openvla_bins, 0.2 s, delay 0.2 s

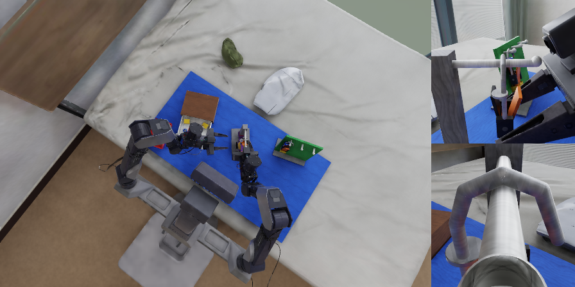R 135 0 1051, -1 -77 64, 100 -2 -1, 55. L 46 -4 1011, 93 4 35, 2 99 -16, 50. Camera 1204, -1 -16 -99

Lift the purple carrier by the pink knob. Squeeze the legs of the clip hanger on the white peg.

127 141 120 127 128 127 150 128 128 128 128 128 128 135
